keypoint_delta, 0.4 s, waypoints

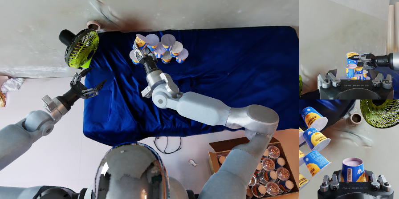R -39 925 681, -34 12 93, -73 -66 -18, 56. L -202 891 510, 68 3 73, 73 0 -68, 81. Camera 1159, 0 91 41, 100 0 0

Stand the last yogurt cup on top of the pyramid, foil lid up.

R526499516525428507549497517 L500500500503500497496500503
